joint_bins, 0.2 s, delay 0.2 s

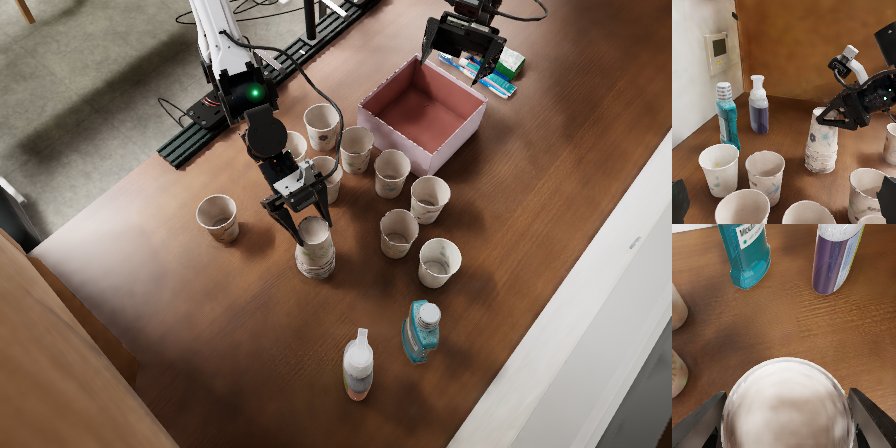R joints -25 89 42 12 -9 -7, 395 -408 133, 78 -19 -59, -24 -97 0, 55. L joints -23 111 62 47 53 1, 406 -70 250, 25 -97 -1, -97 -25 2, 92. Camera 665 -661 871, -30 35 -89, 76 65 0

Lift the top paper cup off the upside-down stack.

128 128 128 128 128 128 128 128 128 128 128 128 128 246
